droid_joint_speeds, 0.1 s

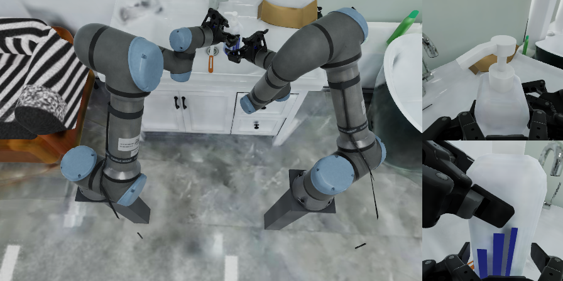R joints -55 -134 -121 53 99 -5, 609 -87 90, 67 65 -37, 70 -71 2, 88. L joints -111 -124 -109 20 69 12, 609 -79 161, 61 -61 -50, -71 -70 0, 64. Camera -299 -27 1120, 40 1 -92, 4 -100 1

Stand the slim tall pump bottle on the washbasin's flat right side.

[-0.01, -0.02, 0.00, 0.03, 0.02, 0.03, 0.46, 0.00, 0.00, 0.00, 0.00, 0.00, 0.00, 0.72]
